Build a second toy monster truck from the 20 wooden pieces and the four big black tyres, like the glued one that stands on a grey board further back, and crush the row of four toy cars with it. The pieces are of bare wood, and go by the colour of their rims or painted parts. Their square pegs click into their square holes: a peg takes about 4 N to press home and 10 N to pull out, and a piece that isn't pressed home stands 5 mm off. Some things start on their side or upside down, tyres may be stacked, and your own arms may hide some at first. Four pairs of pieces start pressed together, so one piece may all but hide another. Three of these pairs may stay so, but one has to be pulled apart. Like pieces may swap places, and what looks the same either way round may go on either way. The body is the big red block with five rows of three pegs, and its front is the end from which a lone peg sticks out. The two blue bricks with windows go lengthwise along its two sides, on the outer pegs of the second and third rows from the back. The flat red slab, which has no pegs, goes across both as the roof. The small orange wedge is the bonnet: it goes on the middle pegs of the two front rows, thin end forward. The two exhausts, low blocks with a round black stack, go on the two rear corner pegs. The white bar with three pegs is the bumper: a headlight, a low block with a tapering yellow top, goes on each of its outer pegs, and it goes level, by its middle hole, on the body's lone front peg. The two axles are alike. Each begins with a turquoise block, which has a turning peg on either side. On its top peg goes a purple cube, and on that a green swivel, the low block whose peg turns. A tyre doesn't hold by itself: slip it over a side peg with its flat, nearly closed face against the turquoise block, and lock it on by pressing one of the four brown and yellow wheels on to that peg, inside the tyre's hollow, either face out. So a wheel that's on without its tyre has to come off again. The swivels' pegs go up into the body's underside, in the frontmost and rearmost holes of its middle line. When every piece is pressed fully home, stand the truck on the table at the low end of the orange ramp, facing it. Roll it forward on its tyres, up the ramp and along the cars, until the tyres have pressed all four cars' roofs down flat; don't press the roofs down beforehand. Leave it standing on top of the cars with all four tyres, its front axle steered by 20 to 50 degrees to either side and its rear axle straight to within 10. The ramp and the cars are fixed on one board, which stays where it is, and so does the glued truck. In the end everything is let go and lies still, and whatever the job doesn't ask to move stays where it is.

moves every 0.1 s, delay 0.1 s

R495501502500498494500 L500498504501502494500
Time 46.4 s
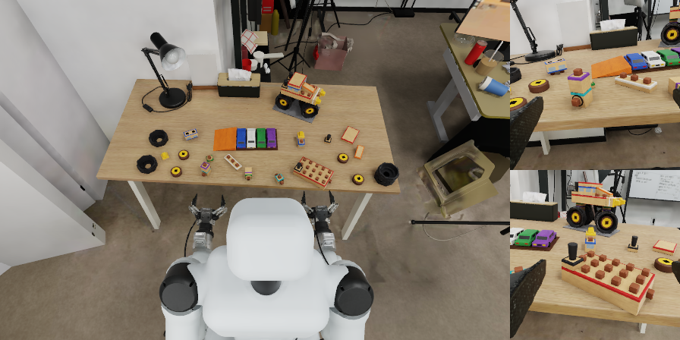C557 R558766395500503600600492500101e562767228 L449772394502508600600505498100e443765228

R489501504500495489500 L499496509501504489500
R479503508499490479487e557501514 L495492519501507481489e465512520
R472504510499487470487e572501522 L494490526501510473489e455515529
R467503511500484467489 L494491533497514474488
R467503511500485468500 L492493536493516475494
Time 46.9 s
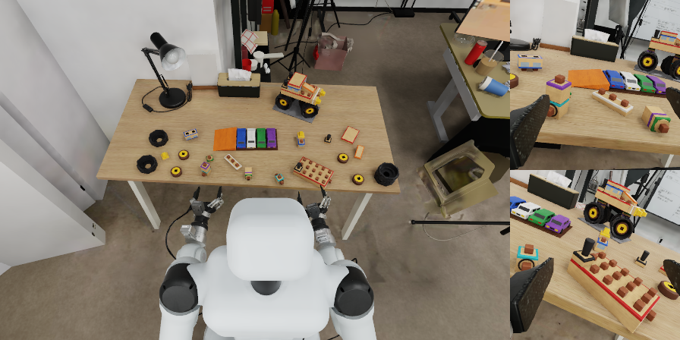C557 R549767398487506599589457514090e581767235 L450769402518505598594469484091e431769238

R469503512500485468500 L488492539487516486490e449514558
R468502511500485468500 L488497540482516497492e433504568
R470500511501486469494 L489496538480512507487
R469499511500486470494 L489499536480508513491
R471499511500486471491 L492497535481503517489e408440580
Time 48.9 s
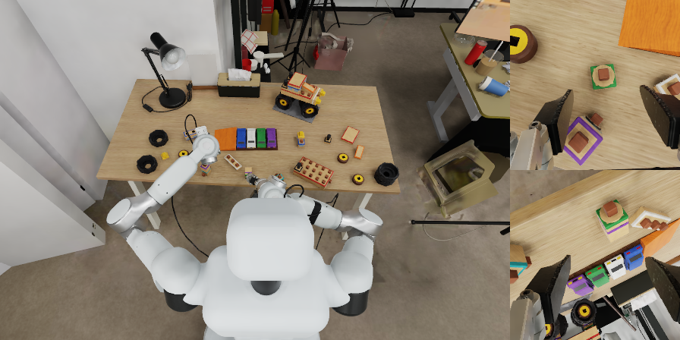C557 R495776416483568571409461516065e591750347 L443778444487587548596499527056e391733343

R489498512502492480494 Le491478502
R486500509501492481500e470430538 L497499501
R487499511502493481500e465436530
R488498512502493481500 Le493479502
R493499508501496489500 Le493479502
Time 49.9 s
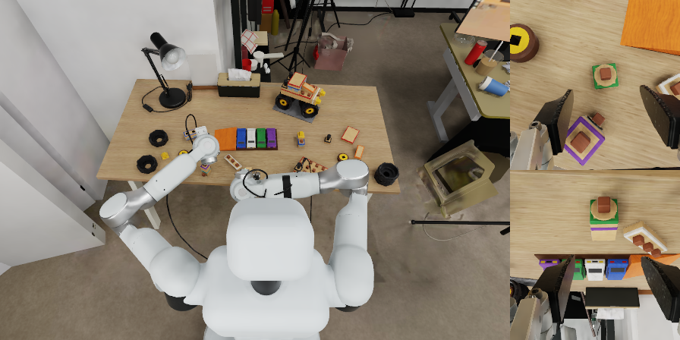C557 R487777421499571571400500499059e576711371 L442779444487587548596500527056e388725344

hold
hold
hold
hold
L500506503
L499512505500498500500
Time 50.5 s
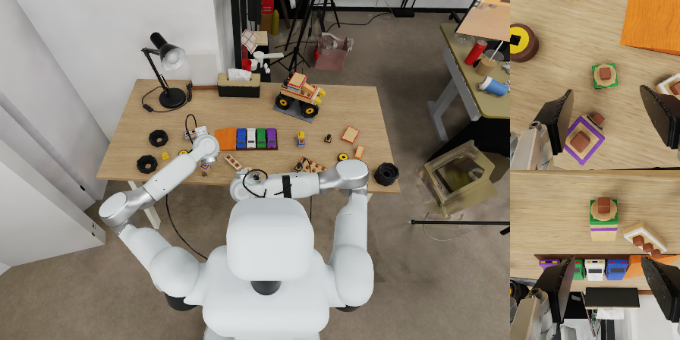C557 R487777421499571571400500499059e576711371 L442779444487587548596499527056e388724344

L497524509500495501500
L498532512499495501500e509497511
L497534512499496500500e507494510
L492526514
L493520510
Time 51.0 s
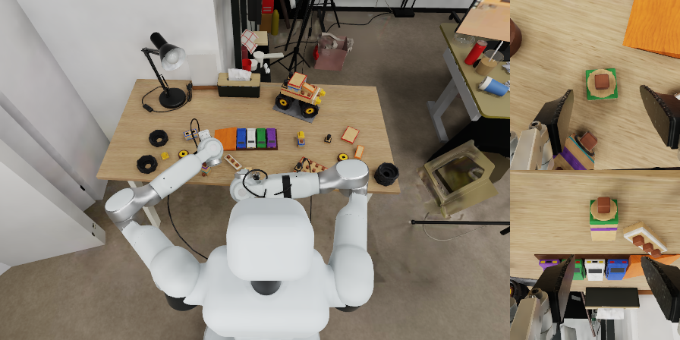C557 R487777421499570571400500499059e576711371 L442790450484586548595499533056e391724347

L495516506
L496510503499499501463
L498505501499500501463e501497503
L500503500499500500473e500496502
L500503499499500500489
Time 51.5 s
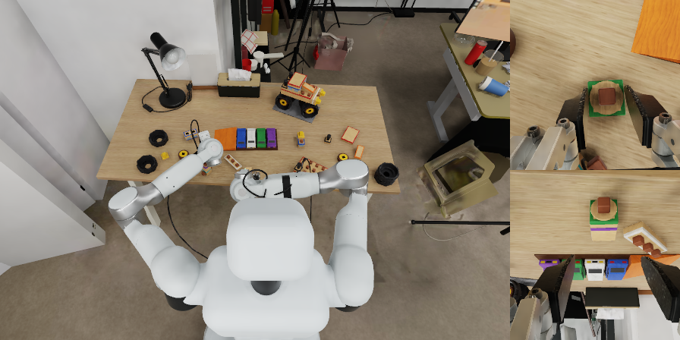C557 R487777421499570571400500499059e576711371 L441794453483586548594500533030e393725349

L499503499500500500489
L499503499500500500489
L499503498
L500502498
L500502499
L500502499
L500502499
L500502499
L500502499
L500502499
L500496499
L500489499
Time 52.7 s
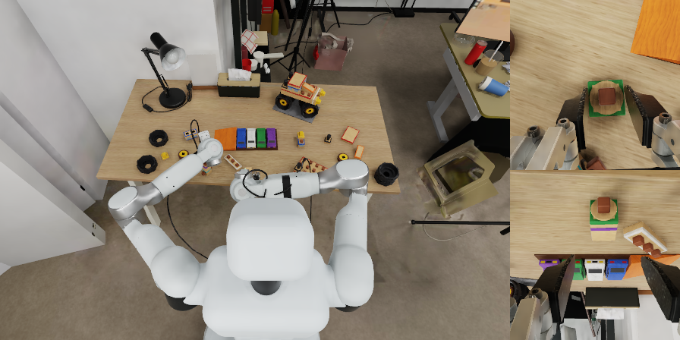C557 R487777421499570571400500499059e576711371 L441794453483586548594500533030e392723348

L499469495500504500490
L499450495501508500490
L498433492502514499490e475465484
L499428487503519499490e470460476
L493436478504527500490
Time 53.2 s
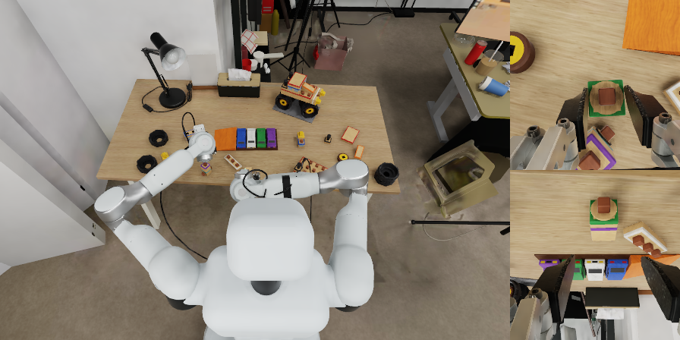C557 R487777421499570571400500499059e576711371 L440778447491588547598500518030e385714343

L495449469502533500490
L490475466502531501490
L486492462501534501490e492396450
L477512459500532501490e490434452
L477528458499529501490e489467460
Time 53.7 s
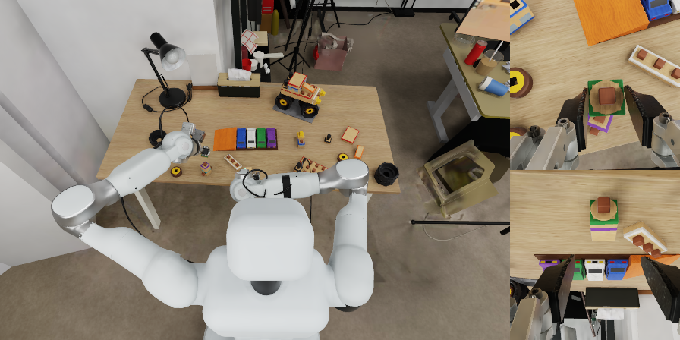C557 R487777421499570571400500499059e576711371 L441765436515586549596499471030e375684328

L483523469498518501490e492487475
L492509486498505500490
L501493502
L502493503
L501494503
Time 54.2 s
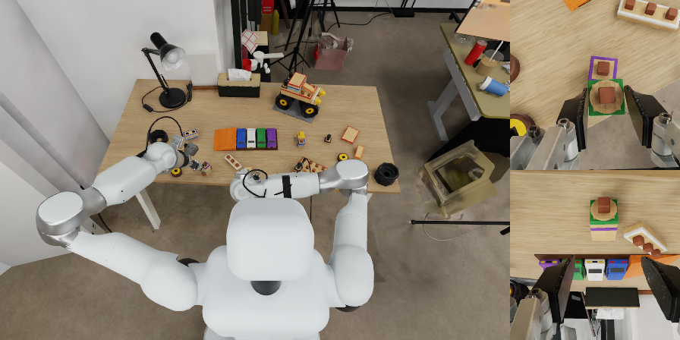C557 R487777421499570571400500499059e576711371 L435773426524587543588499453030e373677319

L501494503
L501494503
L501496502
L501497502
L501498501
L501498501
L501498501
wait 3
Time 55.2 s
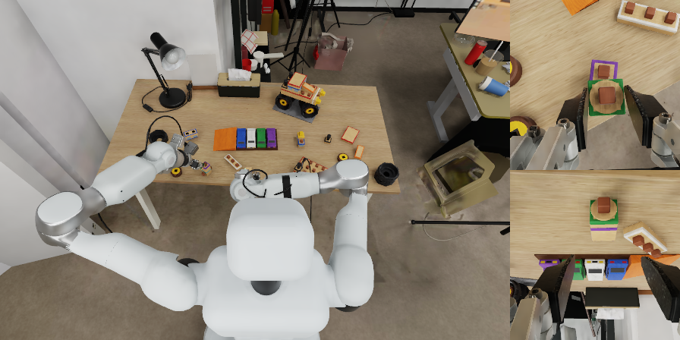C557 R487777421499570571400500499059e576711371 L436771427524587544588499453030e373677320

hold
L505503509500507500490
L510505517500513501490
L505509518500510501490
L502510514500508500490e518483522
L499508507499504500490e513484514
L492505502
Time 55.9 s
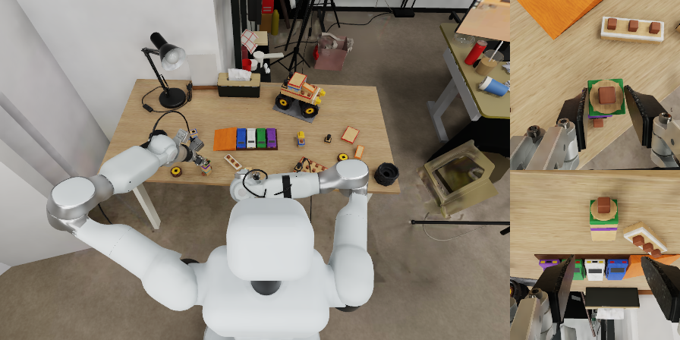C557 R487777421499570571400500499059e576711371 L441773433533586540578499438030e378673328

L495503500
L496503499
L496503499
L496503500
L498502500
